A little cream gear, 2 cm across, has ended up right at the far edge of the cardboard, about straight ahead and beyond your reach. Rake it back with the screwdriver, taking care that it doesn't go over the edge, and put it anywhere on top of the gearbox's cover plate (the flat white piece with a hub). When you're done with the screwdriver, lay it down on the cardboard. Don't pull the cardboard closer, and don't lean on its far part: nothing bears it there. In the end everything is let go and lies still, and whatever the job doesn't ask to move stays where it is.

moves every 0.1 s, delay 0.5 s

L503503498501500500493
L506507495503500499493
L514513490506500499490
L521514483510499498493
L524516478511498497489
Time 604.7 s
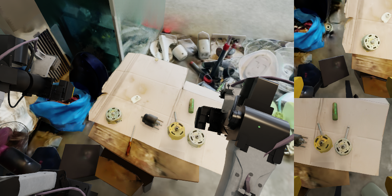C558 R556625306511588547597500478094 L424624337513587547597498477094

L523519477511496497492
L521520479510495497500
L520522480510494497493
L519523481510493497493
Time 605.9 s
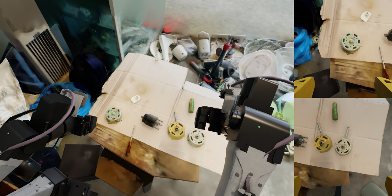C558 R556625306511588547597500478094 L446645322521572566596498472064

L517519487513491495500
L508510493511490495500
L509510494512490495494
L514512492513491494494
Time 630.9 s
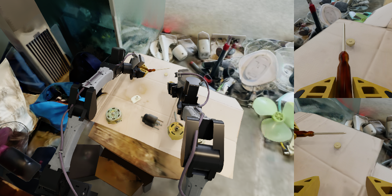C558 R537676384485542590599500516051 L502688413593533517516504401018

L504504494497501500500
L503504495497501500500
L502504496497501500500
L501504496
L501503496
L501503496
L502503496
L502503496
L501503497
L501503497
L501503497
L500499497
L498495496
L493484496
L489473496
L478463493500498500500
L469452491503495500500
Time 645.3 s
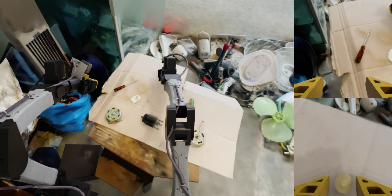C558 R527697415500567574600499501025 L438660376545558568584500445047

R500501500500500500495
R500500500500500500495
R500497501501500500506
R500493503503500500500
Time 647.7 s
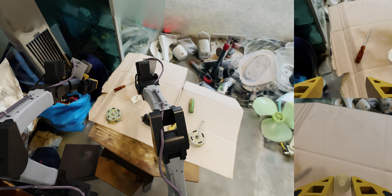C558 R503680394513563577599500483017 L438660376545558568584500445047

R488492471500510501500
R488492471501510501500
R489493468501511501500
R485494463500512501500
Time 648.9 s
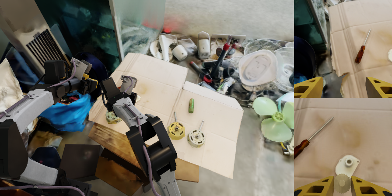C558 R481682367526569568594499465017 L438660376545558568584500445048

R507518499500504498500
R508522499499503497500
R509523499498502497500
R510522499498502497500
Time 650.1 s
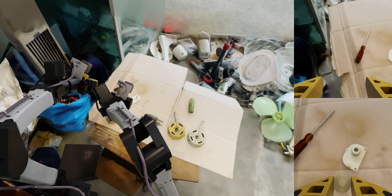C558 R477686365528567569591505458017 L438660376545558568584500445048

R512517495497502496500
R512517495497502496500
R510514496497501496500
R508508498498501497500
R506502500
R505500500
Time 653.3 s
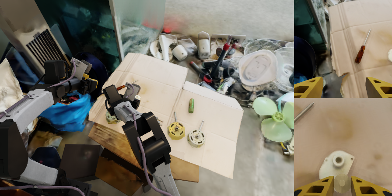C558 R485696370534567566590498456017 L438660376545558568584500445048

R493502504500498503500
R493502504500498503500
R493502504499498503500
R494502503
R495502501
R496502500
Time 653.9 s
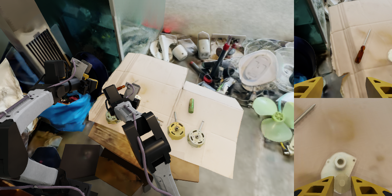C558 R485696370534567566590499456017 L438660376545558568584500445048

R497502500
R497502500
R496502500
R496502500
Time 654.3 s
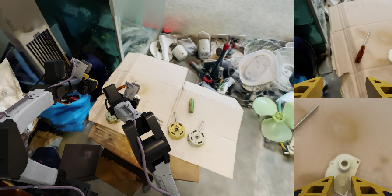C558 R484696371533567567590500456017 L438660376545558568584500445048

R496502500
R497502500
R496502500
R497502500
R497502500
R497502499
R497502499
R497502499
R497502499
R497502499
R497502499
R498502500
R498502499500499500540
R498502499500499500540
R500499499500500499520
R502494501
R503492501
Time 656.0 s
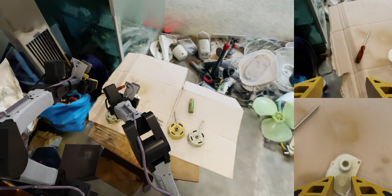C558 R484696371532567567590500456017 L438660376545558568584500445048

R503491501502501498500
R502486501503501499500
R502482502504502499500
R502470503507502501500
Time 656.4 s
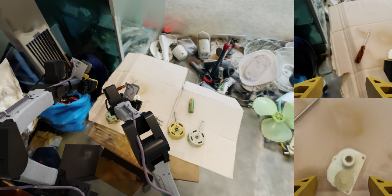C558 R483699371530570565591501458056 L438660376545558568584500445048

R501458505509502502500
R500444505511502503500
R499430505514502505500
R498417499514502505500
R498414491512502504500
R497418483510503503500
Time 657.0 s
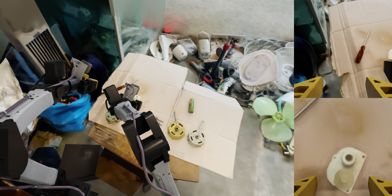C558 R483699370529570565591500458056 L438660376545558568584500445048

R493420478510503503500
R492428482510503503500
R495434488512504503500
R499447495512504503500
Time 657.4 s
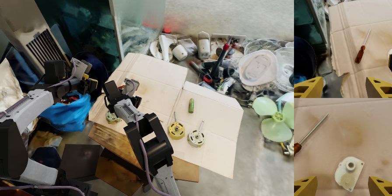C558 R483687371527568568591505459056 L438660376545558568584500445048

R502458497510505502500
R503463498509504502500
R502464499510504502500
R502464499510504502500
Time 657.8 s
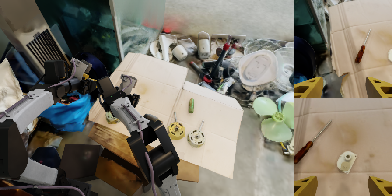C558 R480672364526568569592506460056 L438660376545558568584500445048

R502464499510504502500
R502464499510504502500
R502464499510504502500
R502464499510504501500
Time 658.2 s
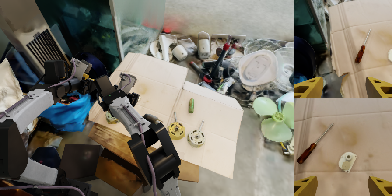C558 R480671363526568569591506460056 L438660376545558568584500445048

R502464499510503501500
R502464499509503502500
R502464499509503502500
R502464499510503502500
R502464499509503502500
R502464499509503502500
R502464499509503502500
R502464499509503502500
R502464499509503502500
R502464499509503502500
R501467499509503501500
R501477500506503501500
R501490500503502500500
R502498500
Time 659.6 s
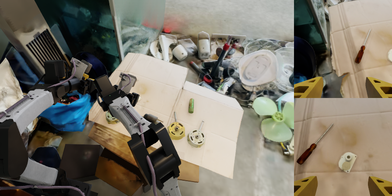C558 R480670363526567569591507459056 L438660376545558568584500445048

hold
hold
hold
hold
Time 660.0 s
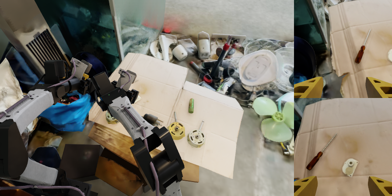C558 R480662364527563573590511458056 L438660376545558568584500445048

hold
hold
hold
hold
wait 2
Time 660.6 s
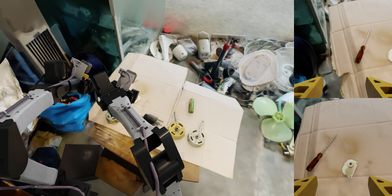C558 R481662364527562573590511458056 L438660376545558568584500445048

hold
hold
hold
hold
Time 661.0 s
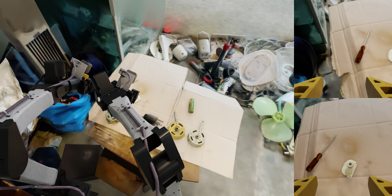C558 R481662364527562573590511457056 L438660376545558568584500445048

done
